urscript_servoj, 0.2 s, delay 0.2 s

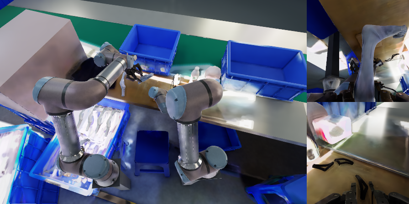R joints 106 -63 122 -140 -141 283, 467 -248 25, 11 -77 -63, -99 -15 0, 24. L joints 73 -63 85 -92 -143 -237, 547 59 220, -43 -71 -56, 80 -58 12, 36. Camera -180 22 1066, 53 -3 -85, -7 -100 -1
servoj([1.8478, -1.0963, 2.1345, -2.4412, -2.4597, 4.9319]) # right
rq_move(186) # right
servoj([1.2823, -1.1058, 1.4807, -1.6054, -2.4933, -4.1278]) # left
rq_move(149) # left

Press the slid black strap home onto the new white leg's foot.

servoj([1.8436, -1.0781, 2.1393, -2.4652, -2.4612, 4.9254]) # right
rq_move(197) # left
